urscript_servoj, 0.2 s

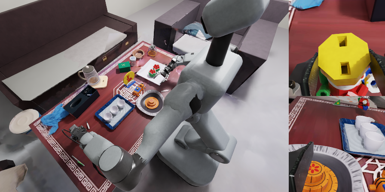R joints -58 36 -3 89 38 31 -63, 332 -89 202, 6 99 -16, 98 -3 19, 72. L joints 14 -5 58 -80 -95 -3 -1, 516 629 156, 75 12 -64, 16 -99 -1, 46. Camera -49 535 1035, 36 -43 -83, -76 -65 0
servoj([-1.0110, 0.6244, -0.0493, 1.5480, 0.6601, 0.5344, -1.1045]) # right
rq_move(73) # right
servoj([0.2394, -0.0870, 1.0171, -1.3934, -1.6638, -0.0463, -0.0141]) # left
rq_move(138) # left

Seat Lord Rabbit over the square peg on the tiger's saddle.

servoj([-1.0282, 0.6185, -0.0357, 1.5741, 0.6199, 0.5251, -1.0528]) # right
rq_move(56) # right
servoj([0.2318, -0.0595, 1.0153, -1.4626, -1.6126, -0.0458, 0.0128]) # left
rq_move(172) # left
